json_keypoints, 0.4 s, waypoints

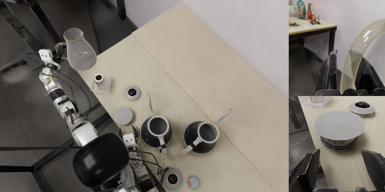R 142 115 32, 33 89 -32, 94 -35 -1, 55. L 103 606 190, 73 69 2, 68 -72 8, 14. Camera 102 -88 996, 21 29 -94, 81 -59 0
{"right": {"points": [103.1, 8.0, 70.6, 107.1, 127.9, 32.6, 177.7, 101.7, 32.0]}, "left": {"points": [15.8, 523.9, 188.0, 114.5, 594.1, 191.9, 91.2, 618.8, 189.0]}}

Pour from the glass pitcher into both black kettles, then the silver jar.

{"right": {"points": [103.8, 7.5, 70.8, 108.2, 127.3, 32.7, 178.5, 101.1, 32.3]}, "left": {"points": [91.8, 509.3, 199.6, 191.4, 575.9, 211.0, 179.1, 591.6, 209.9]}}
